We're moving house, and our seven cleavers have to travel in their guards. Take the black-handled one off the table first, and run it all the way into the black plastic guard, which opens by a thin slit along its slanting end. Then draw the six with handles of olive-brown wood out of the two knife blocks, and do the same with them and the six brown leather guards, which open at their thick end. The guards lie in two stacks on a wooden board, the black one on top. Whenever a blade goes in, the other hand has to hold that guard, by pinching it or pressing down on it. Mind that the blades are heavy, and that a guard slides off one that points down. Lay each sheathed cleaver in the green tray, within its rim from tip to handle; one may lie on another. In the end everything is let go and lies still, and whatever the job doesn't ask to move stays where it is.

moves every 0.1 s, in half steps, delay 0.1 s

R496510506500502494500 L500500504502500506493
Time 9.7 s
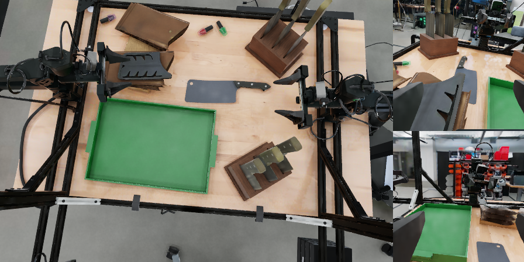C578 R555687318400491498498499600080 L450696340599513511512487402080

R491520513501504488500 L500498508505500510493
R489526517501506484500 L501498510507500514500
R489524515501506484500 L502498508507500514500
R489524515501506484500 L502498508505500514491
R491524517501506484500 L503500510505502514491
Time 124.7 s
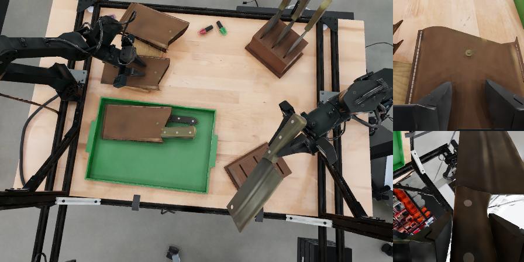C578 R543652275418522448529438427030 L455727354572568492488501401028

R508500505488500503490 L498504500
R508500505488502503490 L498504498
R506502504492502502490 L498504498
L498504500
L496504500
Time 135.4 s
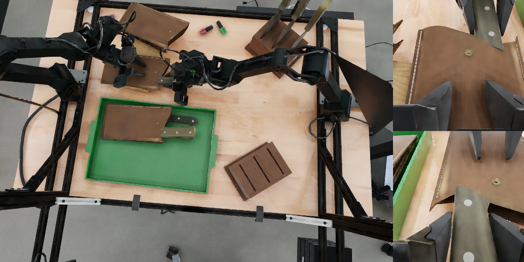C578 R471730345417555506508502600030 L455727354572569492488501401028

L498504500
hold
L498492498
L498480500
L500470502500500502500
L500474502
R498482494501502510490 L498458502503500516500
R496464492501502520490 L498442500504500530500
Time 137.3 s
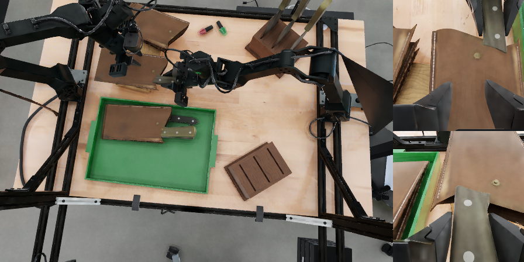C578 R471721340412547506509502600030 L454708354549587494488500401028

R515488325497492476490
R531486322501494476490
R539486351503496480490
R532490406503496488490
R514494465
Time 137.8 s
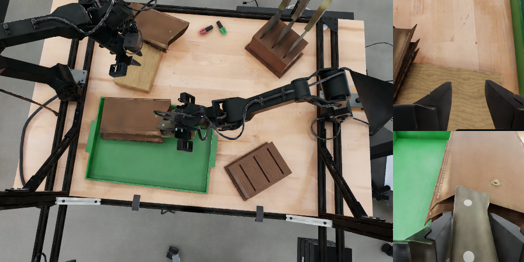C578 R477718301422562501503502600030 L454708354549587494488500401028

R502498498
R500498504
hold
hold
hold
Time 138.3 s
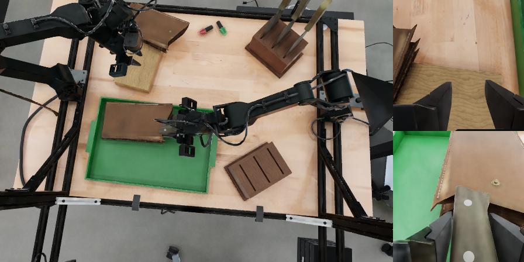C578 R478717299422563501503501600030 L454708354549587494488500401028

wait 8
R498514502500502496490
R498528500499502490490
R498526502500502492490
R500518502498500494490
R500508502
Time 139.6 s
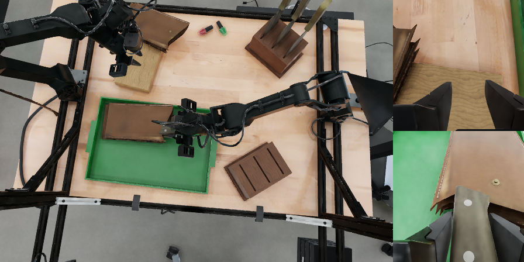C578 R478721299425566502504501600030 L454708354549587494488500401028

hold
R500502498500500500514
R500502498500500500514
R500504500500500500513
R502506500
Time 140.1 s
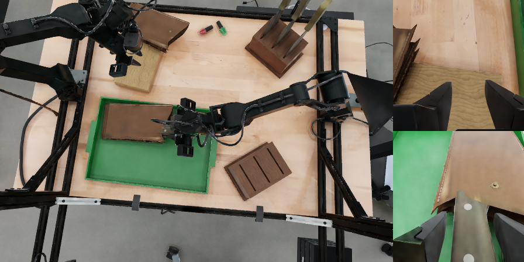C578 R477720299425566501503502600041 L454708354549587494488500401028

R504510502
R502506502
R502508502
R504484500
R508466500
R516446501498500496500
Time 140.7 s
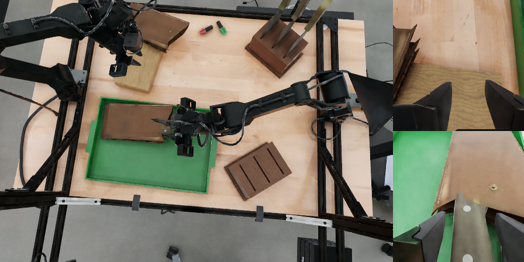C578 R477718299425566501503502600043 L454708354549587494488500401028

R526438504498502494500
R547454509485508489500
R559472516475516486500
R566486526471522482500
R566484526471524482500
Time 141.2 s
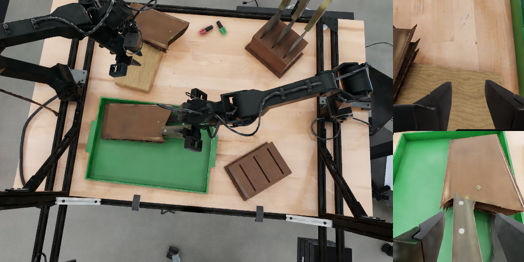C578 R486705302429570499512513598043 L454708354549587494488500401028

R566484532471526482500
R566484534471526484500
R541494519483516489500
R539492520483518491500
R552488527479522487500
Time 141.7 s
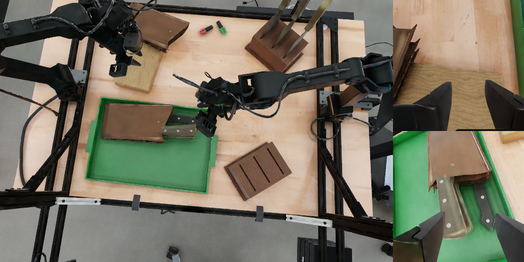C578 R500700309436577497533530589043 L454708354549587494488500401028

R539492522483518491500
R539492522483518491500
R552490527479524489500
R561482538475534488500
R560484536475534488500
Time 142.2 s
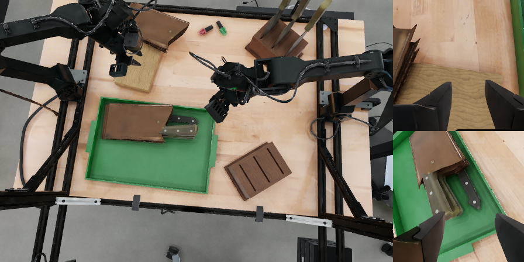C578 R511695316442581496552541575043 L454708354549587494488500401028

R560484534477534489500
R560486534477534491500
R560486532477534491500
R558486534477536491500
R558486532479536491500
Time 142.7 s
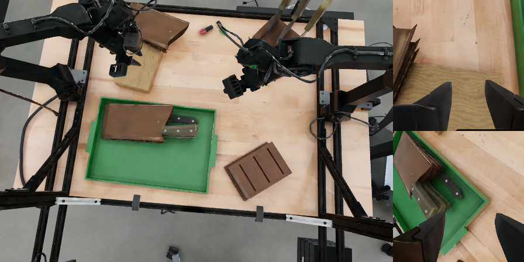C578 R526689325446584497574549547043 L454708355549587494488500401028

R556488531480536493500
R554488529480536493500
R554488529480536493500
R554488527482538495500
R552488525482538497500
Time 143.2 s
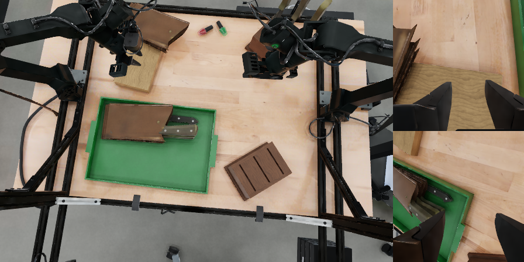C578 R539685333449586500585551512043 L454708355549587494488500401028

R550490523482538497500
R552490525482538497500
R550490523482538497500
R547490521482538499500
R545490519482538499500
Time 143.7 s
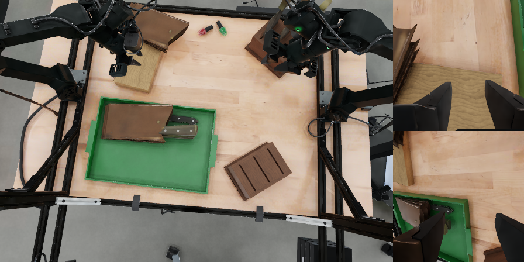C578 R552681339450587504584549476043 L454708355549587494488500401028

R545490517482538499500
R543492517482538499500
R543492517484540501500
R541490515484540501500
R539492516484540501500
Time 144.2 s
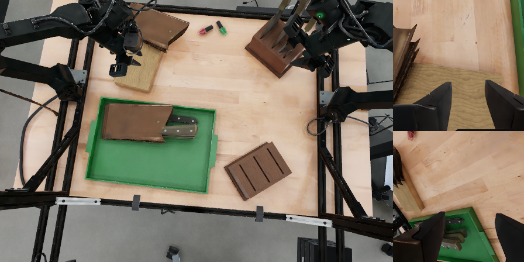C578 R563678344451587509569545443043 L454708355549587494488500401028

R537492514484538503500
R537492516484538503500
R535492516484540503500
R533492514486540503500
R533494514486540503500
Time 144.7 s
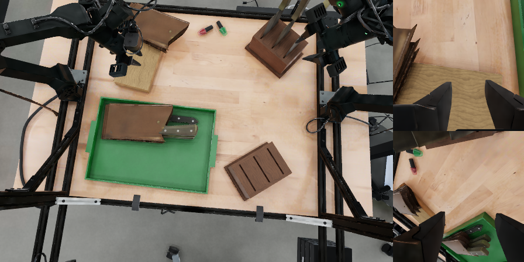C578 R572675348453587515544538418043 L454708355549587494488500401028

R533492514486540505500
R529492516486540507500
R527492514486538507500
R527492516484538505500
R527492516486540507500
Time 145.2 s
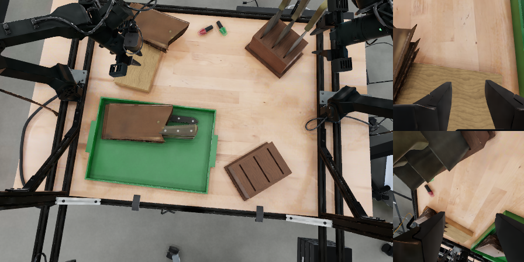C578 R579672352454586522511530405043 L454708355549587494488500401028

R525492518486540507500
R523492521486540507500
R521490523486538507505
R521492523487538509505
R522494525487540509500
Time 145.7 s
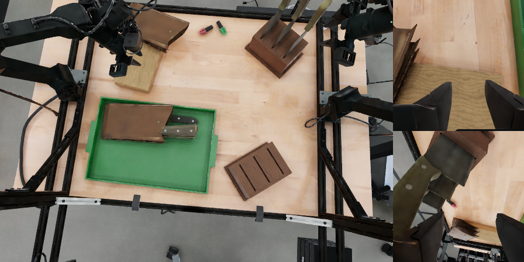C578 R585669357457586529476520405046 L454708355549587494488500401028

R522494527489540509500
R520494531489538509500
R518492529489534509500
R511498519492522506500
R509498515494516504500
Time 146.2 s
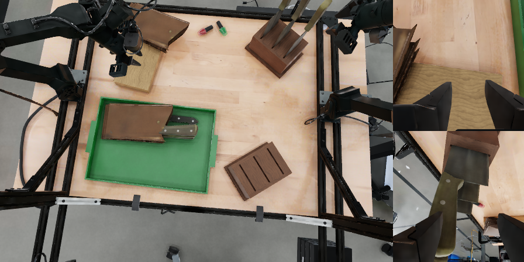C578 R590667364461585535446509416047 L454708355549587494488500401028

R509500515494514504500
R509498515494514504500
R505502510494510502500
R502502508496508502500
R504502508496508502500
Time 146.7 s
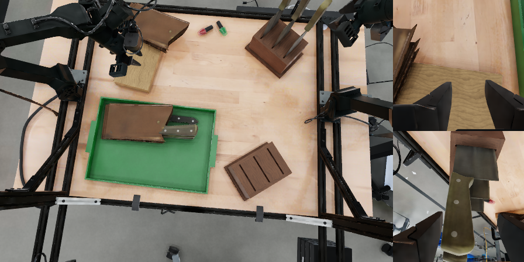C578 R592666367461585537437505422047 L454708355549587494488500401028

R505502510496508502500
R505502510496508502500
R502502508494508502500
R502502508496506502500
R502504504
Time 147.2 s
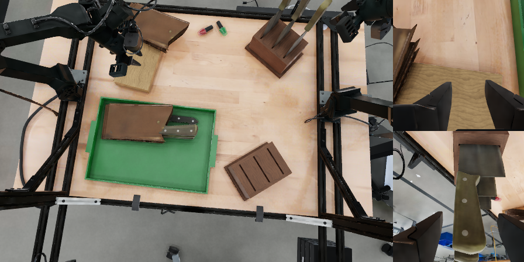C578 R593665369462584538432503427047 L454708355549587494488500401028

hold
hold
hold
R498504500
hold
